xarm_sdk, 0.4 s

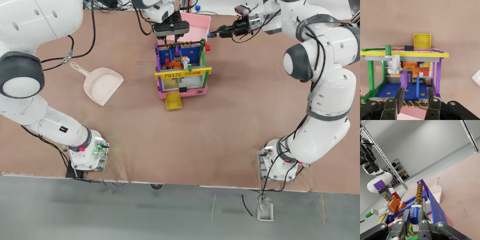R 529 -125 302, -27 95 -13, 84 17 -51, 14. L 370 78 425, 0 0 -100, -22 98 0, 36. Camera -207 10 1090, 32 1 -95, 5 -100 1
right.set_servo_cartesian([529.3, -125.2, 302.1, -104.2, -58.4, 28.0])
right.set_gripper_position(140)
left.set_servo_cartesian([369.6, 77.5, 425.3, -179.9, 0.1, -167.4])
left.set_gripper_position(358)

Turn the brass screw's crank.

right.set_servo_cartesian([501.1, -129.7, 299.7, -106.8, -58.5, 30.0])
right.set_gripper_position(5)
left.set_servo_cartesian([369.6, 77.6, 425.4, -179.8, 0.1, -167.4])
left.set_gripper_position(364)
